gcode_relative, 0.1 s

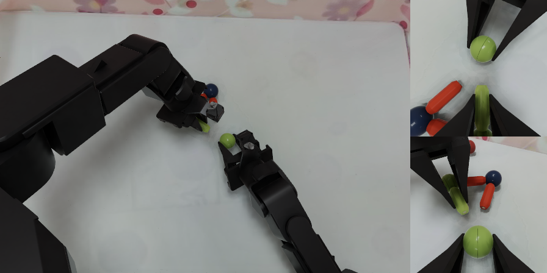R 364 -20 32, 76 36 -54, 42 -91 -1, 33. L 411 38 31, -34 -46 -82, -81 59 0, 17. Camera 201 100 790, 23 -9 -97, -8 -99 7

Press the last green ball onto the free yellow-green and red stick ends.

T1 G91 G1 X2.5 Y1.3 Z0.5 A0.0 B0.0 C0.0 S23.3
T2 G91 G1 X0.2 Y-0.3 Z-0.1 A0.0 B0.0 C0.0 S3.2
